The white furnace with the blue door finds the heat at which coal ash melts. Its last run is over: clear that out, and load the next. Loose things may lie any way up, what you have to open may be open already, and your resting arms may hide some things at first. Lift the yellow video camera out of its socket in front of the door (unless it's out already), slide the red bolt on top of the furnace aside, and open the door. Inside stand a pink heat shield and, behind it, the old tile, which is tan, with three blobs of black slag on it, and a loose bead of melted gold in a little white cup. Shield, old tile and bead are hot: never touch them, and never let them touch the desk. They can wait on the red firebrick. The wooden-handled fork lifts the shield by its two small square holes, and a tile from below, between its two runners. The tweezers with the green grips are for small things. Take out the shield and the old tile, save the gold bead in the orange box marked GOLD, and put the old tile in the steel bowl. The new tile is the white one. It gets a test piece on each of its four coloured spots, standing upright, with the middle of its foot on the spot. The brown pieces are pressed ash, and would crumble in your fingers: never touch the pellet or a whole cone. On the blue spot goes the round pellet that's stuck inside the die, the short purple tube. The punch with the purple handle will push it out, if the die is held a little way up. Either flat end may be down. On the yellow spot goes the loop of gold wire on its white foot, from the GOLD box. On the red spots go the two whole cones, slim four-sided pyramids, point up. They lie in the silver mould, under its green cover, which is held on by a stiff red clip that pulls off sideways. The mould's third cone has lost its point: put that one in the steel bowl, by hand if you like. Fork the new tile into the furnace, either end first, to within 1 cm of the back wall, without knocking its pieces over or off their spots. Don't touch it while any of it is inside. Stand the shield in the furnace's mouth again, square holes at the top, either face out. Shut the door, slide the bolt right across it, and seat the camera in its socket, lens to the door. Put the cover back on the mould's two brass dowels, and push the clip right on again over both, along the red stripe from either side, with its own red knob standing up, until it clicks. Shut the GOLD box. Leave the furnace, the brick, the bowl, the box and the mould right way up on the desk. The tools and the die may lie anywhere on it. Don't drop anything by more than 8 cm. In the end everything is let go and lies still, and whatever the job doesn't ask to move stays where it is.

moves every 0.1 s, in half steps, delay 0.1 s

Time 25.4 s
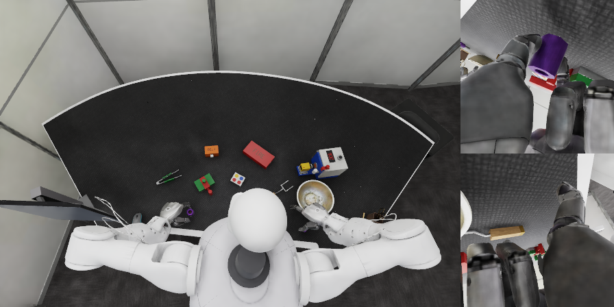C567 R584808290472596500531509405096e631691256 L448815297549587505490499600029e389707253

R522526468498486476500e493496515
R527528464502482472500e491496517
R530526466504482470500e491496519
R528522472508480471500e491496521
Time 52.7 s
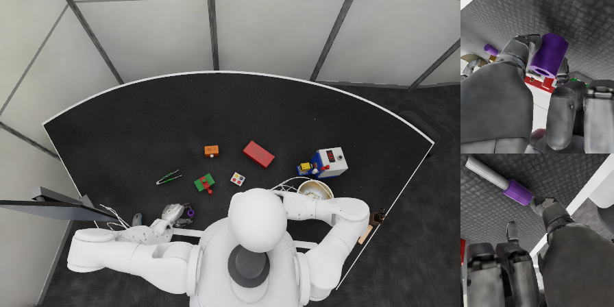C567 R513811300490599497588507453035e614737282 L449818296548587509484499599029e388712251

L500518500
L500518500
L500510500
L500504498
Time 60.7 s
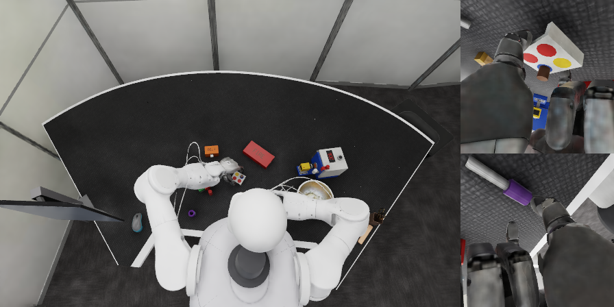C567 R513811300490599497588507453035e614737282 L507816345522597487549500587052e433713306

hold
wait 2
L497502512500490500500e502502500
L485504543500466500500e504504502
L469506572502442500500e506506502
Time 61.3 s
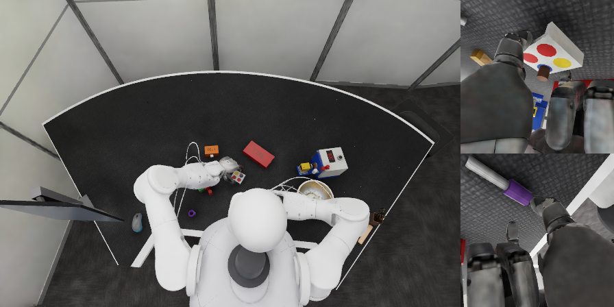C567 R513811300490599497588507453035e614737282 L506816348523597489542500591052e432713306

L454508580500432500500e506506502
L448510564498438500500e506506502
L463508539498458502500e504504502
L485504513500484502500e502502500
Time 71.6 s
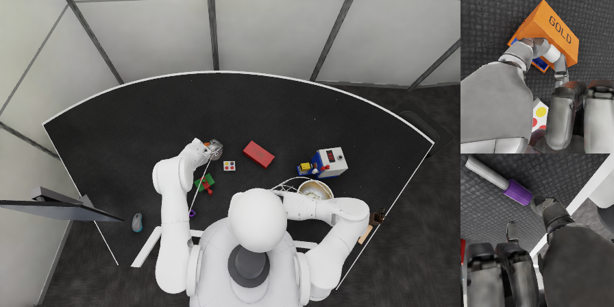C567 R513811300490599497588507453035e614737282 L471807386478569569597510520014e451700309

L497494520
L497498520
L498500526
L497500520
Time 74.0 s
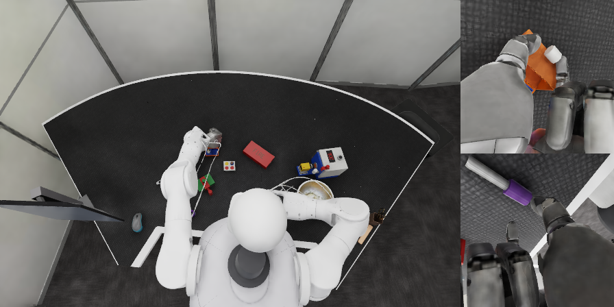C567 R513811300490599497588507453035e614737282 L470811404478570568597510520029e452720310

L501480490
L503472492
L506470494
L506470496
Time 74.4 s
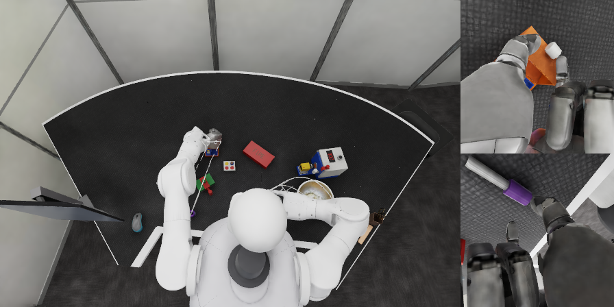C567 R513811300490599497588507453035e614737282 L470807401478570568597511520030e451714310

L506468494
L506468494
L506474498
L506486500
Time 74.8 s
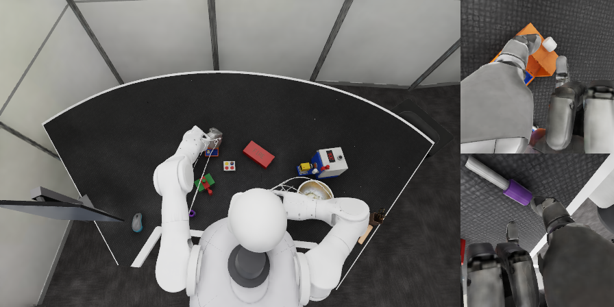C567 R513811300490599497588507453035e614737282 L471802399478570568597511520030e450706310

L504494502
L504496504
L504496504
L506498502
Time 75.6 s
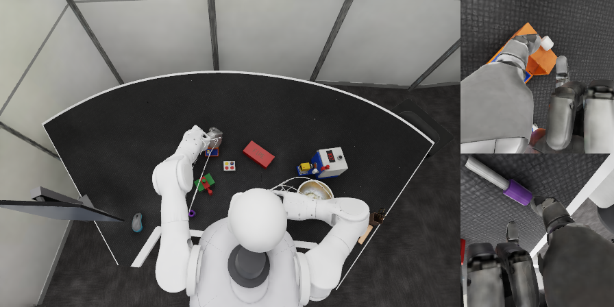C567 R513811300490599497588507453035e614737282 L471801399478570568597511520030e449705310

hold
L490500495498494498500e490498499
L463504481487474491500e459492493
L439502460474450478500e427486483
L439494436462438467500e402482471
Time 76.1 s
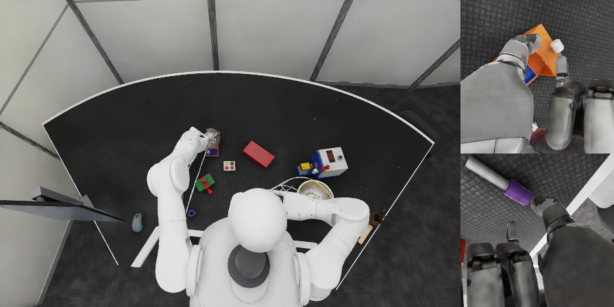C567 R513811300490599497588507453035e614737282 L466802396473576559594507533030e443704308

L462474419451440457500e389484458
L496446410446450450500e390486448
L522422416452464447500e404490443
L529416432463478455500e424496449
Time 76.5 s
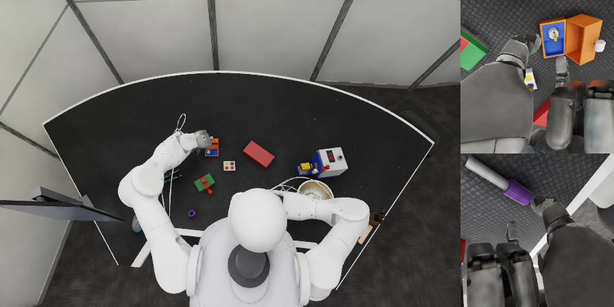C567 R513811300490599497588507453035e614737282 L462794377486598516574499567030e423701300

L519438459478490472500e455498465
L507474485493496488500e483500487
L502496498
hold
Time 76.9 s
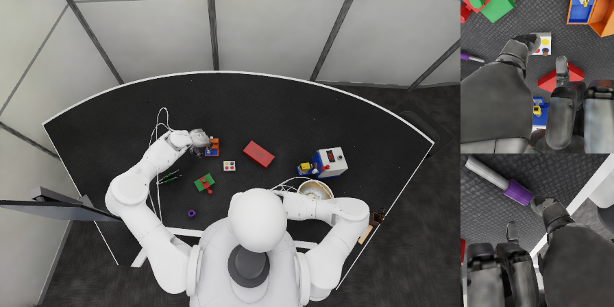C567 R513811300490599497588507453035e614737282 L465784370503600502569496572030e413701294

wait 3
L501508492494496494500e496508498
L504534470481484481500e485530491
L502562440464470469500e470554480
L494578418449458462500e462568467
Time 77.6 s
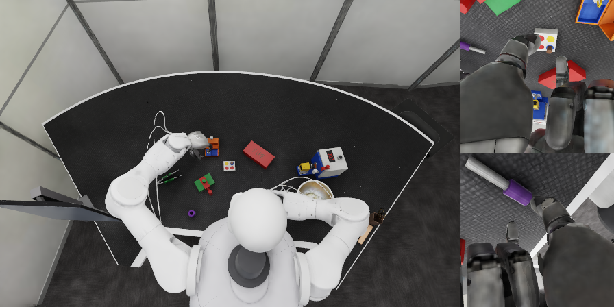C567 R513811300490599497588507453035e614737282 L466789365514599493562497579030e411705292

L486576411445452458500e457570455
L476568414445450458500e456564445
L468552424449452464500e462552445
L470536440460462473500e470534452
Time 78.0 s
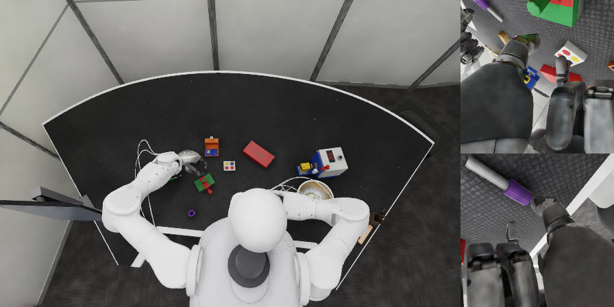C567 R513811300490599497588507453035e614737282 L463803348550580467533518593030e403718283

L477520466477478486500e482518469
L491508487492492495500e493506486
hold
hold
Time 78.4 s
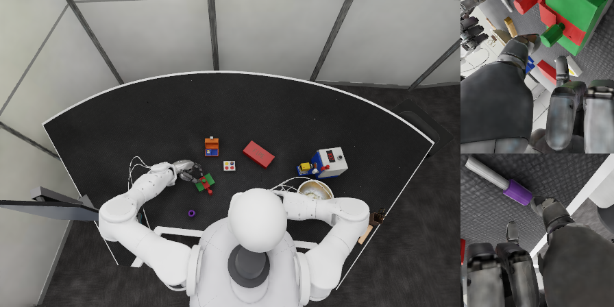C567 R513811300490599497588507453035e614737282 L460807341562570464522529593030e399723277

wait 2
L504504496
L506506494
L508508495
L508508495
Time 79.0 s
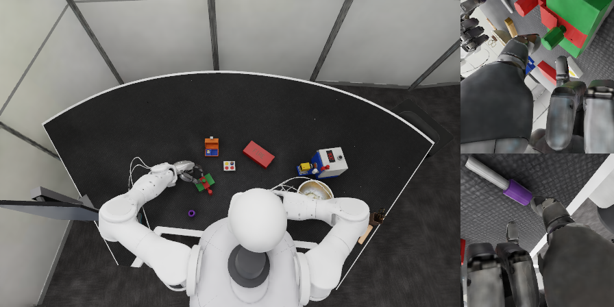C567 R513811300490599497588507453035e614737282 L461808341562569464522529593030e399723277

L504504496
L504504498
L504506498
L504506498
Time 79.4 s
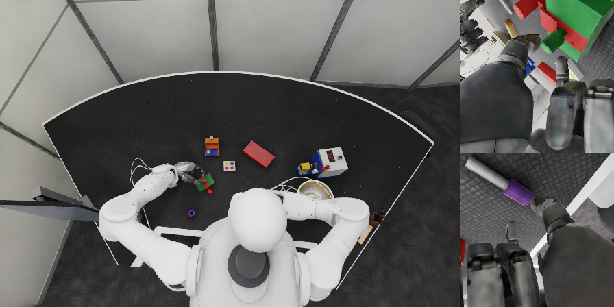C567 R513811300490599497588507453035e614737282 L462809340562569464522529593030e400723277

L506506498
L506506498
L504504498
L504504498
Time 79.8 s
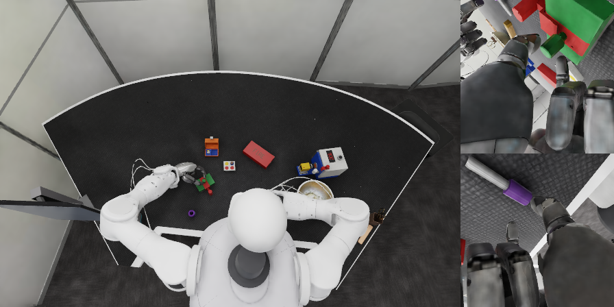C567 R513811300490599497588507453035e614737282 L463810339562569464522529593030e400724278

L504506498
L506506498
L506506498
L506506498
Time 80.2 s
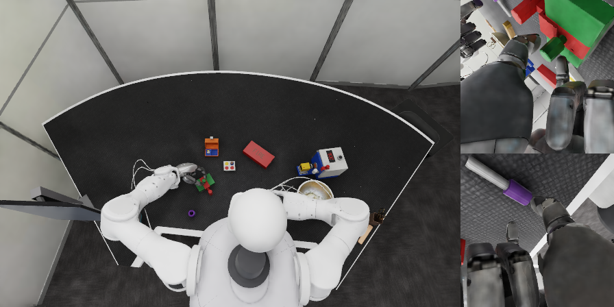C567 R513811300490599497588507453035e614737282 L464811339562569464522529593030e400724278

L504504498
L502502500500500500476e497508492
L500500500500500500476e497508492
L498502498498500502493
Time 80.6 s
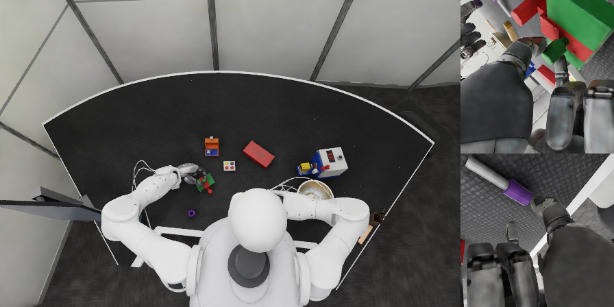C567 R513811300490599497588507453035e614737282 L465811339563569464522528593017e400725278

L498502498498500502493
L498502498500500500494
hold
hold
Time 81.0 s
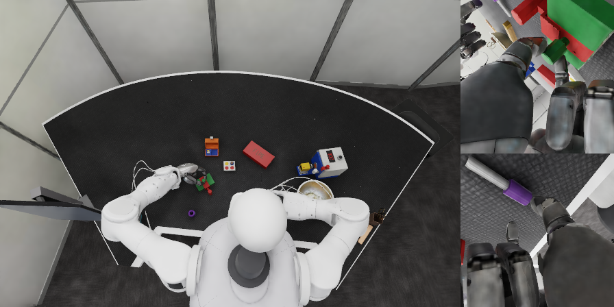C567 R513811300490599497588507453035e614737282 L464811339563569464522528593017e400726277

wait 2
R492502507502498500500e492502507
R472502526508492495500e470504526
R445498546513486491500e439504548
R420490560519482489500e414502562
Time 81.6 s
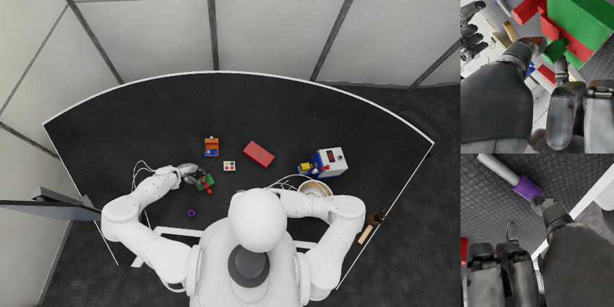C567 R509811304493600500590507457035e609738286 L464811339563569464522528593017e400726277

R400482565521480486500e394498564
R388472560523478486500e380492559
R383462548523480488500e379484547
R392460534519486491500e390482534
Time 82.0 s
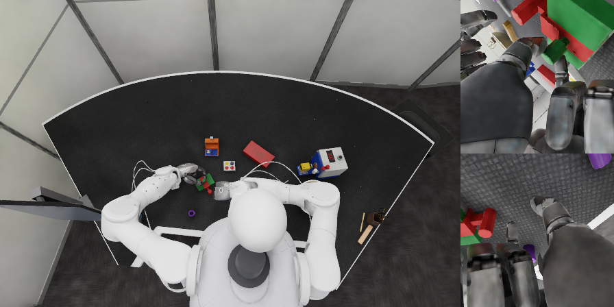C567 R487807318502599516596503471035e587737298 L464811339563569464522528593017e400726277

R415466520516490493500e413484520
R449478510510492495500e447490510
R480490501e478496504
hold
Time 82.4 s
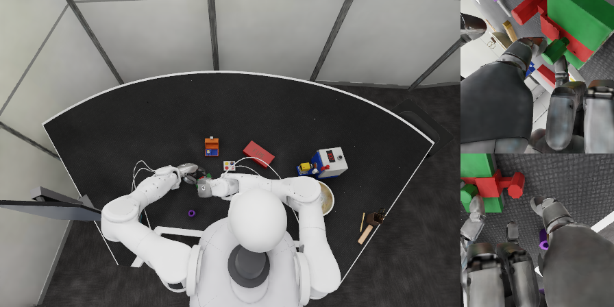C567 R473801322505596526598501478035e571734302 L464811339563569464522528593017e400726277

hold
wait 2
R500512504
R503524508
R503526508e488486505
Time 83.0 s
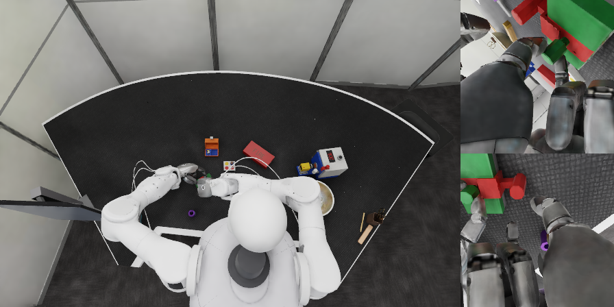C567 R473802323505596526598501478035e571734302 L464811339563569464522528593017e400726277

R501522508e486478507
R499518510
R500520506
R500522504
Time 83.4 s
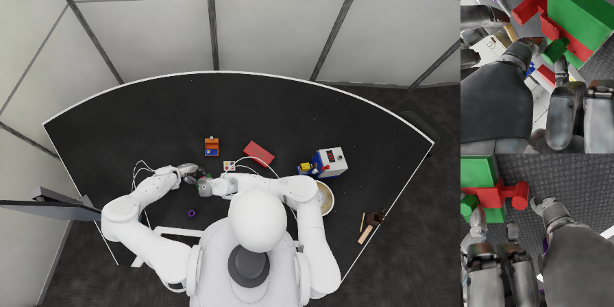C567 R473807325505596526598501478035e569732303 L464811339563569464522528593017e400726277

R500522504
R500522504e488492503
R500522506e486490503
R501520508
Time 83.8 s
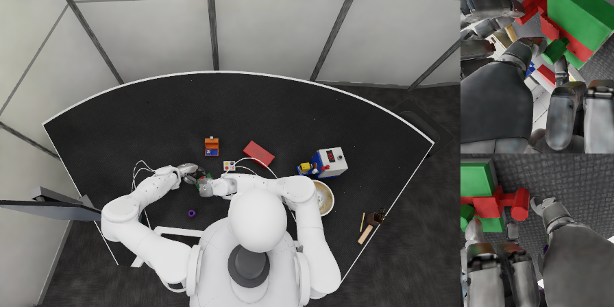C567 R473812326505596526598501478035e567733303 L464811339563569464522528593017e400726277

R500522504
R500514502500500500472
R500504500500500500472
R500500500500500500492
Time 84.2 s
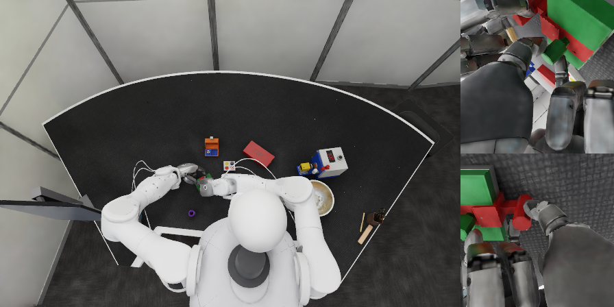C567 R473815327505596526597501478019e566734302 L464811338563569464522528593017e400726277

R500500500500500500492
R500500500500500500492
R502500494
R505500490
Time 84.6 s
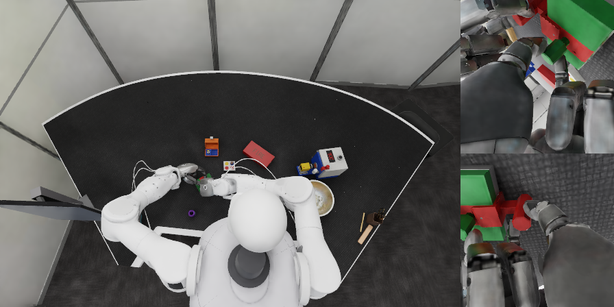C567 R474815327505596526597501478018e566734302 L464811338563569464522528593017e400726277

R507500487
R507500487
R511500483
R515500479e512486503
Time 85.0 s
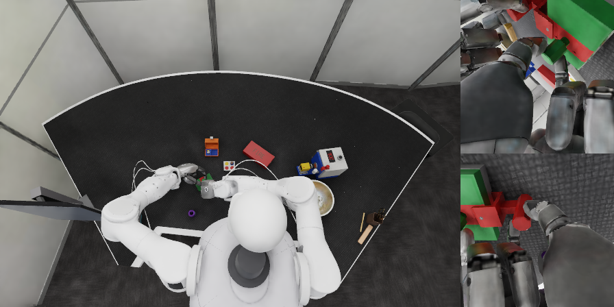C567 R475815324505596526597501478018e568733302 L464811338563569464522529593017e400726277

R516502477e512486503
R513500483
R507488489 L500496502
R504478494 L500492502e495504490
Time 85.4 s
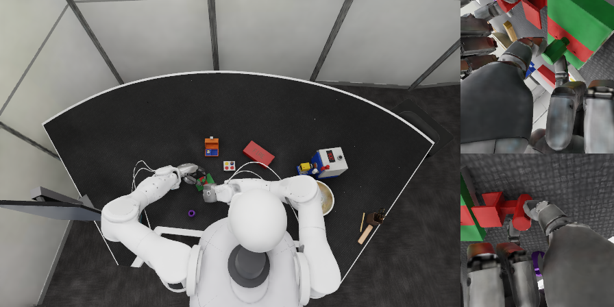C567 R478815319505596526598501478018e571732303 L464811338563569464522529593017e400726277

R504476496 L500490502e495504488
R504478496 L500490500
R502484498 L502490502
R502494500 L502486504
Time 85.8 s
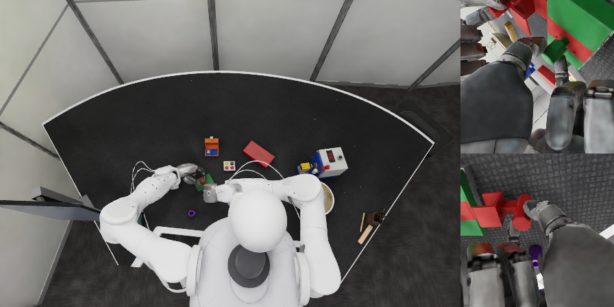C567 R478810318505596526598501478018e573729303 L464810338562569464522530593017e399726275

L502480504
L502480504
L502482504
L502484504
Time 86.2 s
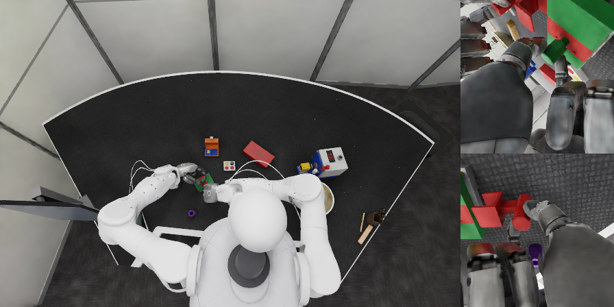C567 R479810318505596526598501478018e573729303 L464808338562569464522530593017e398725275

L502484504
L502484504
L502486504
L502486504
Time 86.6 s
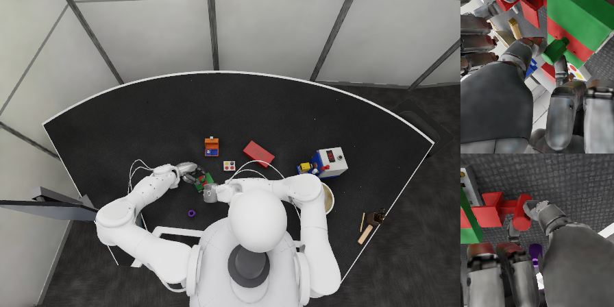C567 R479810318505596526598501478018e573729303 L464805338562569464522530593017e397724274

L502486504
L502488504
L502488504
L502488504
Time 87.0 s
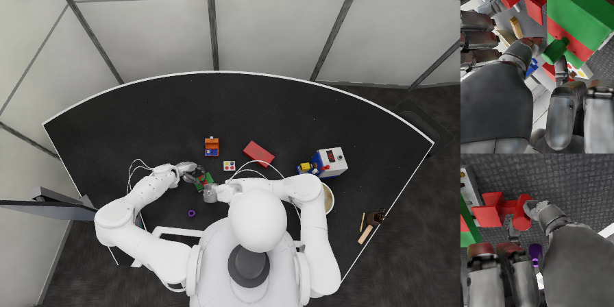C567 R479810318505596526598501478018e573729303 L464804338562569464522530593017e397723273

L502488504
L502488504
L502486504
L502486504
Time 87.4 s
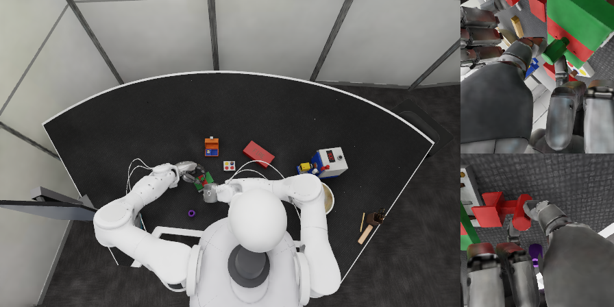C567 R479810318505596526598501478018e573729303 L464802338562569464522530593017e397723273

L502488504
L502492504
L502494504
L502494504
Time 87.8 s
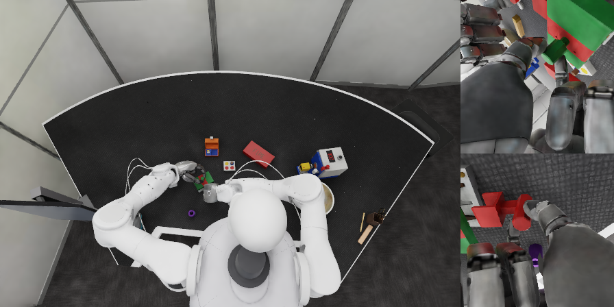C567 R479810318505596526598501478018e573729303 L464801338562570464522529593017e396722272

L502494504
L502496502
L500498502
hold
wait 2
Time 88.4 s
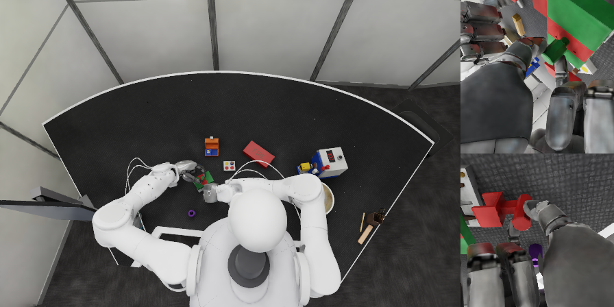C567 R479810318505596526598501478018e573729303 L464800338562569464522529593016e396722272

hold
L502498500e500500500
L506498502e500504500
L510496505502502500490e502508500
L514494505504506502490e502512500
L519492507506506502490e502516498
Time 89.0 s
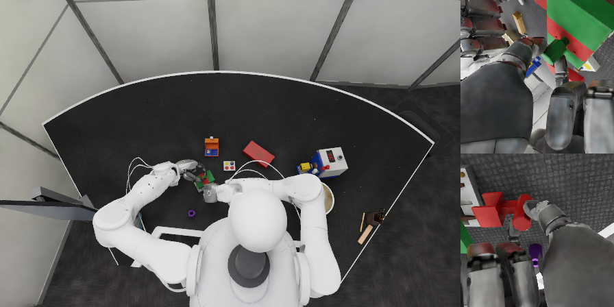C567 R479810318505596526598501478018e573729303 L466799339562570464523527593016e396723272

L521490509506504500490e504520496
L521488511506504500490e504522496
L519486513508504501490e504524494
L515484515510502501490e503526490
